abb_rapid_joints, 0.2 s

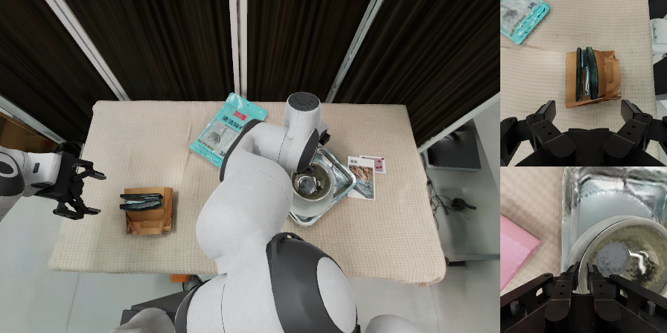R joints -106 -46 119 -124 47 129 -19, 508 -152 50, -11 -12 -99, -69 -71 16, 10. L joints 20 -12 13 -149 -23 123 87, 350 393 184, 4 -42 -91, -99 -10 1, 85. Camera 182 -13 877, 37 2 -93, 6 -100 1
T_ROB_R: MoveAbsJ [-105.8,-46.2,118.6,-123.6,47.2,128.7,-18.8], vmax, fine, tool0;
T_ROB_R: g_MoveTo 9.6;
T_ROB_L: MoveAbsJ [19.7,-11.8,13.4,-149.0,-23.1,123.4,87.0], vmax, fine, tool0;
T_ROB_L: g_MoveTo 85.0;

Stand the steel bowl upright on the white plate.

T_ROB_R: MoveAbsJ [-103.5,-45.1,117.8,-126.1,47.5,129.3,-18.1], vmax, fine, tool0;
T_ROB_R: g_MoveTo 0.1;
T_ROB_L: g_MoveTo 84.7;
